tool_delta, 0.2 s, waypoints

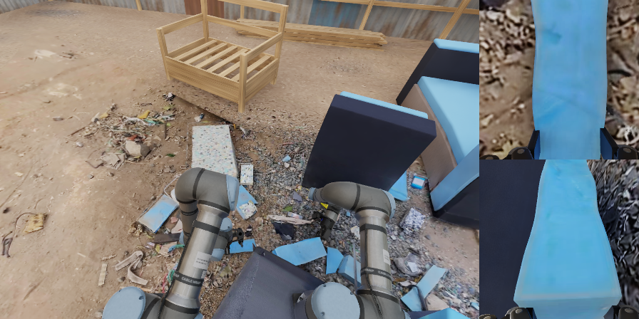R 490 1260 493, -52 26 -81, -6 94 34, 59. L -37 1306 488, 2 100 0, 15 0 -99, 57. Camera 1326, 2 74 67, 100 -3 0

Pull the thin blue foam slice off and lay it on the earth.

R498504502500500500460 L501500505500500500487
